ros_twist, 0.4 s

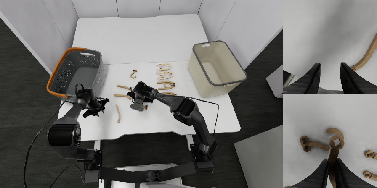R 330 26 75, 16 0 -99, 38 92 6, 10. L 249 272 111, -3 -7 -100, 57 -82 4, 28. Camera -117 46 993, 48 -3 -88, -6 -100 0

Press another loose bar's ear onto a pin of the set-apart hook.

right_twist: {linear: {x: 0.051, y: -0.066, z: -0.019}, angular: {x: -0.01, y: 0.02, z: -0.16}}
right_gripper: {position: 0.000}
left_twist: {linear: {x: 0.000, y: 0.000, z: 0.000}, angular: {x: 0.00, y: 0.00, z: 0.00}}
left_gripper: {position: 0.028}
